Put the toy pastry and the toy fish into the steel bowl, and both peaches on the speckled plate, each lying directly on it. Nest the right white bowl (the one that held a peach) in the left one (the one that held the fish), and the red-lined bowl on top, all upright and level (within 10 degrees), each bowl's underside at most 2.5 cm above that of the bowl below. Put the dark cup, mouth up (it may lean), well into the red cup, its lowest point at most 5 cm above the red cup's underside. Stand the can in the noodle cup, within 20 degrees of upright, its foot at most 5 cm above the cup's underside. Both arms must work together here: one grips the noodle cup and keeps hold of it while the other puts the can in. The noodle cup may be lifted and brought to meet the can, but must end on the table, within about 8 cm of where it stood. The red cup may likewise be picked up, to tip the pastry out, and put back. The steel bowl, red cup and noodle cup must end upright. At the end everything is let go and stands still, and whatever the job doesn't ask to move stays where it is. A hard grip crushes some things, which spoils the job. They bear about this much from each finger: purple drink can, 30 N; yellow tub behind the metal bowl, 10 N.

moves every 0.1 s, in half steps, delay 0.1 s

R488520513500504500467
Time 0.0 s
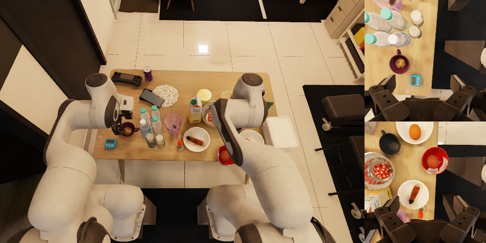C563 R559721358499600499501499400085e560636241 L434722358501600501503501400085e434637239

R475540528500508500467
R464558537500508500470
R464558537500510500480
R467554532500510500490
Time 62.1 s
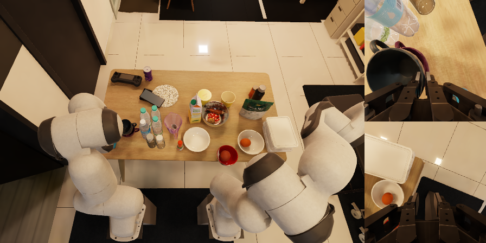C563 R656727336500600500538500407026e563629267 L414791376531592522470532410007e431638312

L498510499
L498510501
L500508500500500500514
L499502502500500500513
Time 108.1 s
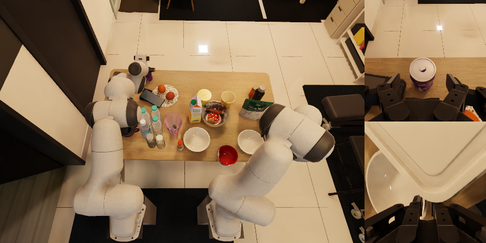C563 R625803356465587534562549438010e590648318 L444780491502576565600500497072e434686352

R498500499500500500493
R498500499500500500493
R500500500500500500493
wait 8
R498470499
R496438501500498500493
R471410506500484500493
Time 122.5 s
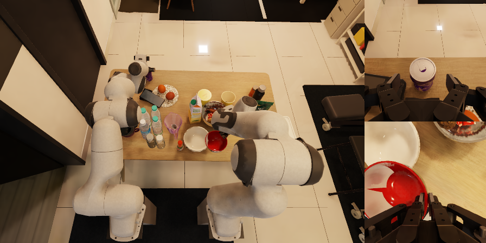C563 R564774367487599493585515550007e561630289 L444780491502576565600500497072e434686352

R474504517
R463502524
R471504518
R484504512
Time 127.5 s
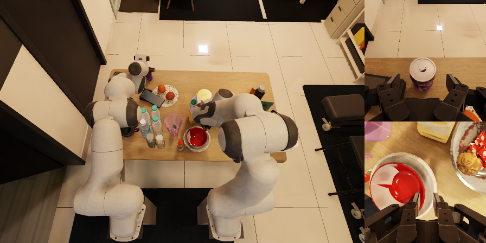C563 R543782384486599492585516551022e556637310 L444780491502576565600500497072e434686352

R541468552497494503500
R535480548497494503500
R538484553497494503500
R541486557
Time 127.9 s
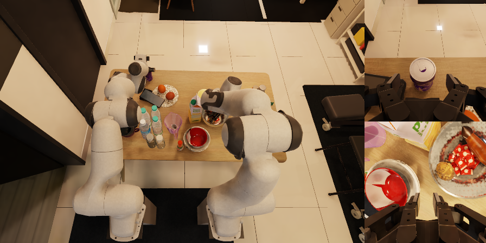C563 R551776395484598490582519554022e559638311 L444780491502576565600500497072e434686352

R539490556498496501500
R537496555498494501500
R539498556497494503500
R541498558
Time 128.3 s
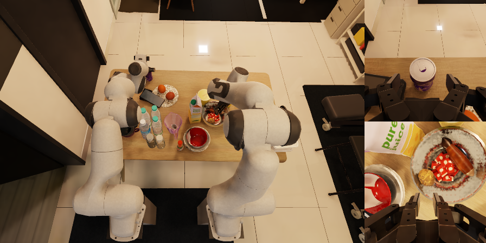C563 R559774406483598488580521556022e562642319 L444780491502576565600500497072e434686352

R541500558498496501500
R539502556
R539502556498496501500
R541502557498496501500
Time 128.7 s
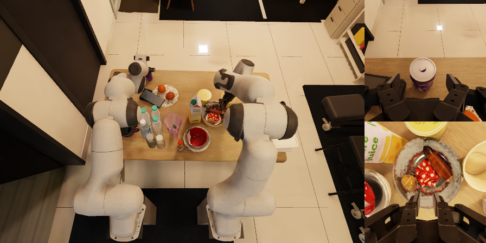C563 R568774418482597486578523558022e565648327 L444780491502576565600500497072e434686352

R541500558497496503500
R541502558
R539502558498496501500
R539502558498494501500
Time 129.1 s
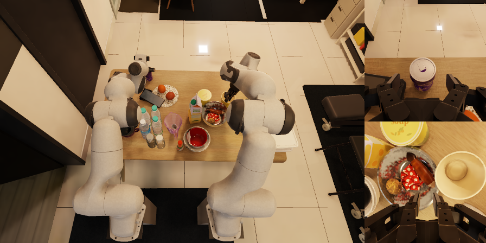C563 R576775429480597485577525559022e569657335 L444780491502576565600500497072e434686352

R541500558
R543500559499496502500
R539498556
R522498536
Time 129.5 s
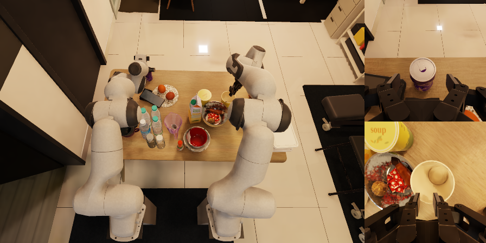C563 R584775441479596484575526561022e573667343 L444780491502576565600500497072e434686352

R518498531498498499500
R517498526
R524498532
R520500525498498501500
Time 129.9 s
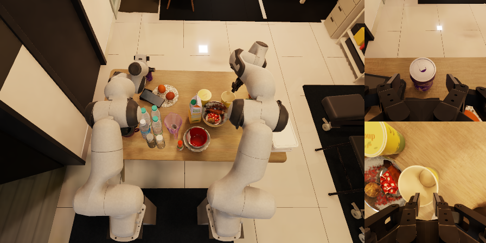C563 R589775447479596483574527561022e575676347 L444780491502576565600500497072e434686352

R505506512
R496512505
R496516499
R498514499
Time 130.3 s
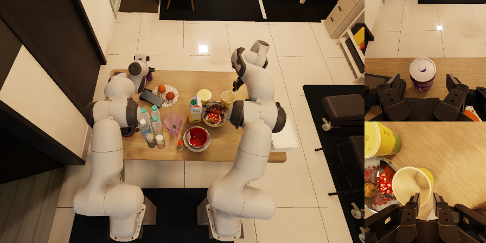C563 R590777449478596481573529562022e577682349 L444780491502576565600500497072e434686352

R498512499
R498514499
R498514499
R498508501
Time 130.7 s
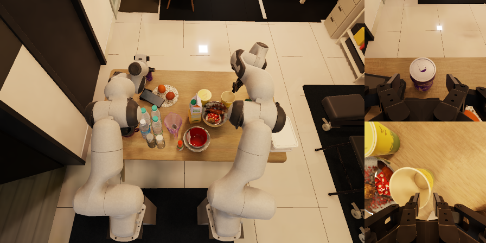C563 R590780449478596481573529562022e577682349 L444780491502576565600500497072e434686352

R498500501
hold
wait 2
R498514499
R496526501
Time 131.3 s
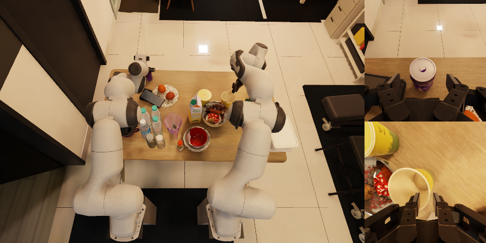C563 R590781449478596482573528562022e577683350 L444780491502576565600500497072e434686352

R496530501
R496522501
R496514499
R497514497
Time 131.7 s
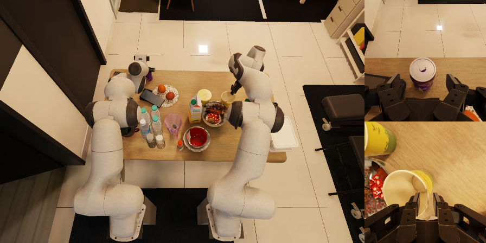C563 R589786449479596482573528562022e576685350 L444780491502576565600500497072e434686352

R499518498
R498514499
R498512499
R498506499501500498487
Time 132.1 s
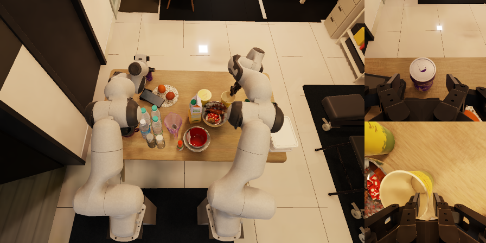C563 R588789449479596482573528562022e576685351 L444780491502576565600500497072e434686352

R500504500501500498487
R500500500500500500490
hold
hold
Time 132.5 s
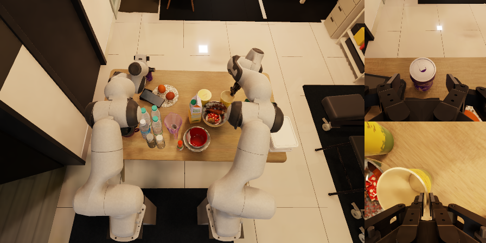C563 R588789449479596482574528562009e576685351 L444780491502576565600500497072e434686352

hold
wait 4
R500500500497500503500
R500500500494500506500
R499500502493500510500
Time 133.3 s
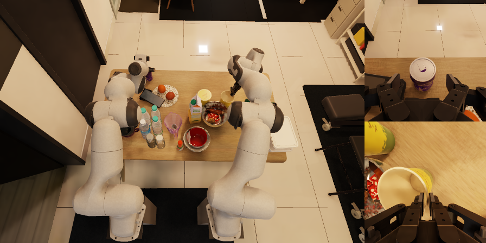C563 R588789448478595480573530561009e577687351 L444780491502576565600500497072e434686352

R499500502493500510500
R498498499493500508500
R496496499493500508500
R496498499496500505500
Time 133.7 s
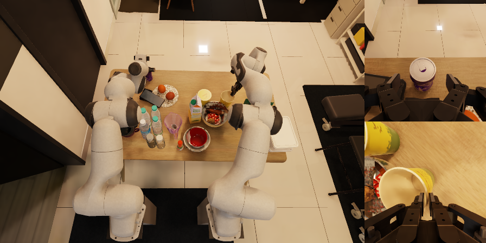C563 R588789448472593476571537560009e579693352 L444780491502576565600500497072e434686352

hold
hold
hold
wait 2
R500498500 L500514513
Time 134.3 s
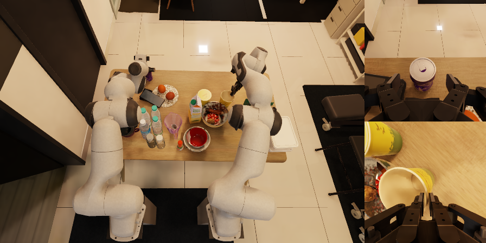C563 R588789448470592475570539559009e580696353 L444780491502576565600500497072e434687352

R500496500 L499526525
R500494500 L499532531
L502518520
L502510513
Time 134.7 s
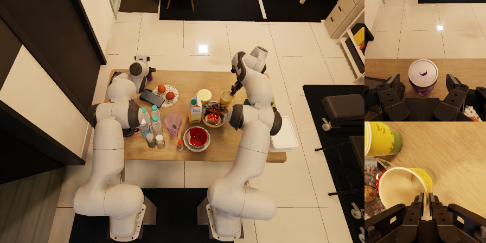C563 R588788448470592475570539559009e579695352 L443785495502576565600500497072e434693354

L501508511
L500516513
L500516513
L500512513
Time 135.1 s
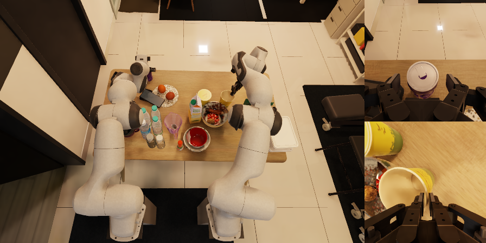C563 R588788448470592475570539559009e579695352 L444787497502576565600500497072e435697355

L499506510
L500508508
L500510508
L500508506502500501481
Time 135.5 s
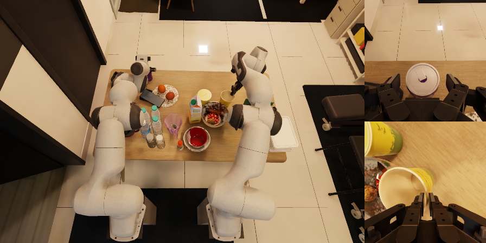C563 R588788448470592475570539559009e579695352 L444789499502576565600500497072e435701355

L499502504502500501481
L500500500500500500483
L498500499500500500493
hold
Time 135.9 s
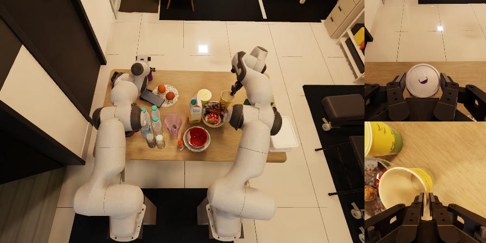C563 R588788448470592475570539559009e579695352 L444789499502576565600500497053e435702355

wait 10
L502468499
L505434497
L523408486500504500500
L541412475498508499500
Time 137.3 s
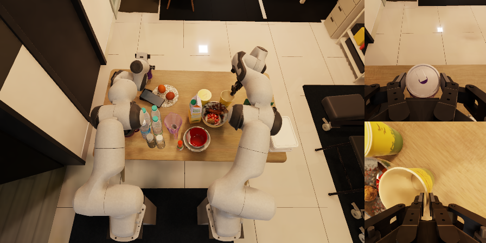C563 R588788448470592475570539559009e579695352 L444781499502575566600501496053e435696354

L554438468499510498500
L549452471501510498500
L547460470500508500500
L551460470500508500500
